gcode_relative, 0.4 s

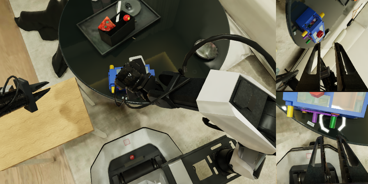R 369 -123 163, 48 2 -88, -11 -99 -8, 17. L 475 171 207, 37 -74 -56, 60 -26 75, 21. Camera 157 -33 742, 31 -13 -94, -39 -92 0

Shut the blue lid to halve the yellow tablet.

M2
